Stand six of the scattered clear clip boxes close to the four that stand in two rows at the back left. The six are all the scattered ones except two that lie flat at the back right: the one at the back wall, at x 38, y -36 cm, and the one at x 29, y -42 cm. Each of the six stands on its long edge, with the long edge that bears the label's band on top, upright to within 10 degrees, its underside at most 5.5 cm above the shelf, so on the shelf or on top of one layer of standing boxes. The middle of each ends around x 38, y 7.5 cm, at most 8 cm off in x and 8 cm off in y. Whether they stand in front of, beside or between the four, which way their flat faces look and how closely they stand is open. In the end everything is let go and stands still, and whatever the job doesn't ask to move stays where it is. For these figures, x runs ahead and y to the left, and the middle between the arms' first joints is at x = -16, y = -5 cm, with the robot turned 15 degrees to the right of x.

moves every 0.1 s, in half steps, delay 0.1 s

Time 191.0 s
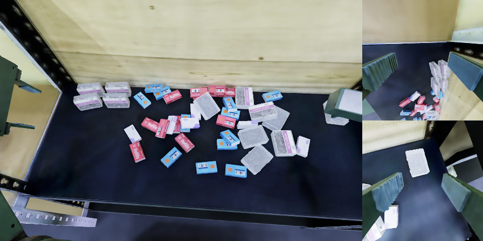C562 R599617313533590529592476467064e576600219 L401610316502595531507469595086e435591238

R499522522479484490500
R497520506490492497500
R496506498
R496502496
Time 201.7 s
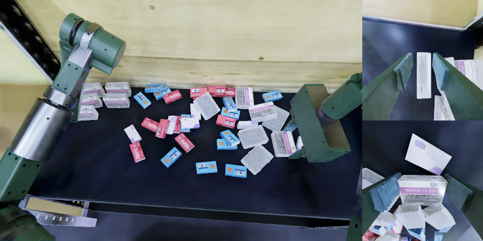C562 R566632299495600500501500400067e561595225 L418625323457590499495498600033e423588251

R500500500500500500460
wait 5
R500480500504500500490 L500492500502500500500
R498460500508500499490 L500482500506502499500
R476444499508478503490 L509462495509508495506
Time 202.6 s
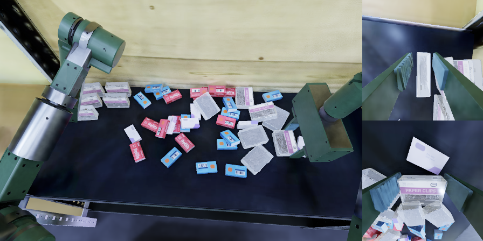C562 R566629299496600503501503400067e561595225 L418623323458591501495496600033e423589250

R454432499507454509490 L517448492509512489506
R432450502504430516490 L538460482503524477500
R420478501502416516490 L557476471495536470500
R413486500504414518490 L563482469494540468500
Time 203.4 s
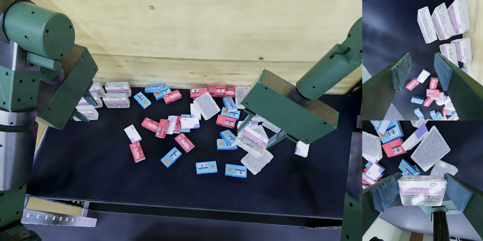C562 R535616298472596493586522455067e562591233 L438610314498599513538488592039e425592243

R413484500517418528490 L565480466508540469500e482516480
R415484500522418530490e517488526 L565480466510540469500e469520477
R413484500524420531490e519486528 L565482466512542468500
R415486500528422533490 L565480466516540468500
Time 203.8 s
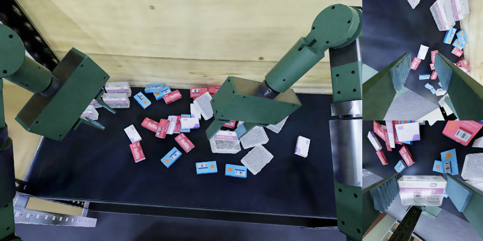C562 R516613298459590484588544519067e563588238 L452606306526595516559471575039e422596238

R413484500530424535490 L565480466519538470500
R415484500532426537490 L563480467521536471500e450526468
R413484500535428538490 L563480467525536471500e440526465
R419484499535434538490 L551484472523530475500
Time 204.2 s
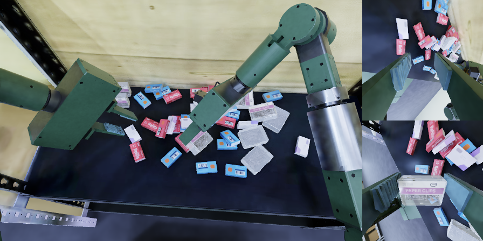C562 R495610298445580476540550577067e563584243 L468601299555582519569443545039e417601230

R423486499535440538490e495480523 L541488475518522478500
R443490498525458527490e500486518 L530490484512516484500
R464492500518474518490 L521494488509510491500
R482496500509486509490 L511498495506504495500
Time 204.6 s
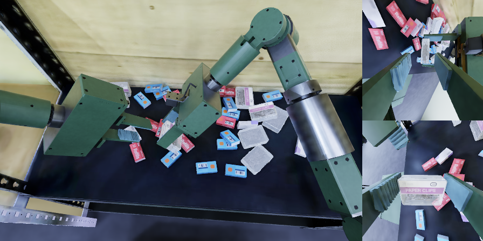C562 R483608298438573472501536593067e561581246 L475598295567572520566431530039e413603224

R494498499 L502500498e486502500
R500498500 Le486500504
hold
hold
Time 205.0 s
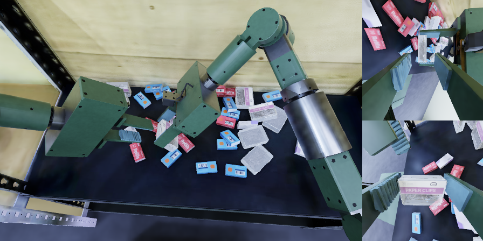C562 R482608298437573471499536593067e561581247 L475598294567572519566430529039e412604223

hold
L513514505
L525528509
L536542512
L542548515
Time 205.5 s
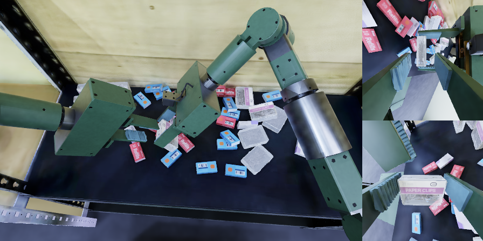C562 R482608298437573471499536593067e561581247 L479602296567571520566430529039e413604222

L538542514
L532534512e494502501
L515518506500502500461e488502503
L502506500500502500460
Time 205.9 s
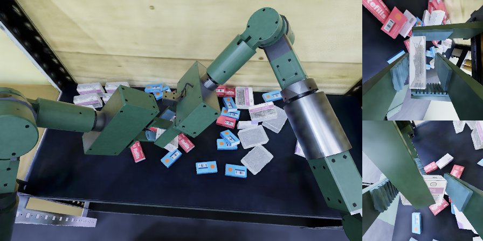C562 R482608298437573471499536593067e561581247 L486610298567572518566431528023e414604220

L500500500500500498476
L500502500500500500480
L500500500500500500480
L500500500500500500480
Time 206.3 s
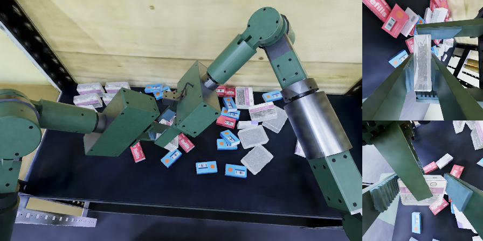C562 R482608298437573471499536593067e561580247 L486611298568571518566430528020e413604220

R500500500500500500514
R500500500500500500514
R513486507500502498509e517496512 L486488504
R526474513e524492517 L473478509
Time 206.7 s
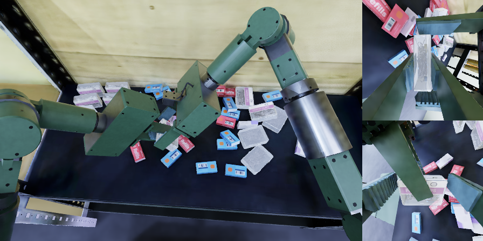C562 R482607298438573471499536593080e562580248 L486610298568571518566430528020e413604221

R559480525498516480500 L450476524487484514490
R584490533493532460500 L433480532477470525490
R593504538494546450500 L434490536476458533490e518474568
R593516538496552446500 L440502537474450537490e522470566
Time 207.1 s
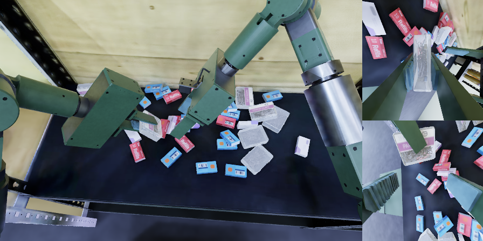C562 R498604304451585480529537588080e568578252 L472606305551583520567447552020e415600231

R592520534500554450500 L442504537478448537490
R593518536504558451500 L442504535480446539490
R595518535511560454500 L442504535486442538490
R593518536515560456500 L442502535492442537490e511470547
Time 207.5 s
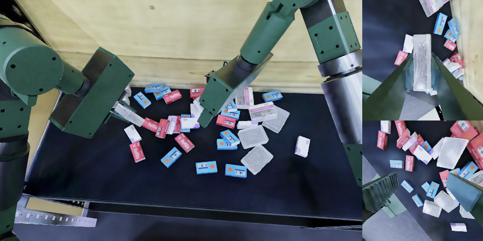C562 R515608311477597496570519569080e572578253 L461608311521596520552471580020e420595242

R592518534518562460500 L442504535496442539490e503472546
R592516534524560463500 L442504537502444538490
R588518530526556467500 L446504534508448535490
R582520529529554471500 L449504530510450535490
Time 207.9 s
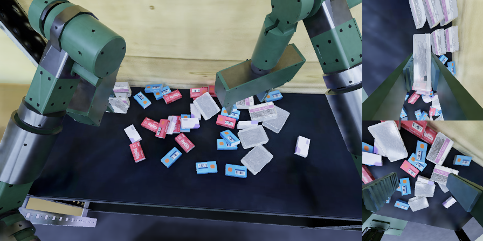C562 R535611319509599514595487529080e575579252 L449609319484597520518482597020e423589250

R555524520520536482500 L466512520507466523490
R533528510513520488500 L481522512506482513490
R515516504506508495500 L491514505503494506490
R504506500
